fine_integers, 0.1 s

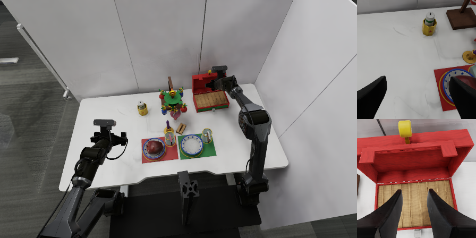R 563 -236 170, 66 6 -75, 6 -100 -4, 34. L 248 275 229, 71 -7 -70, -10 -100 0, 83. Camera -181 10 975, 55 -2 -84, -7 -100 -1
56277,-23551,17046,-28860,-615,-10967,3380,24757,27529,22930,28641,-1461,11967,8299

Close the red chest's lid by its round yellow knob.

60297,-22530,20365,-28360,-1491,-12428,3572,24757,27529,22930,28642,-1460,11966,8364
